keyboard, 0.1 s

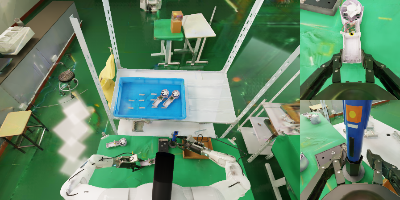R 219 1225 571, -75 37 55, 59 -1 81, 54. L -51 1312 401, 72 67 16, 23 -1 -97, 40. Camera 1335, 0 78 63, 100 -1 0

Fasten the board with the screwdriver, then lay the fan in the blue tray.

R> a2 w2 L> x40
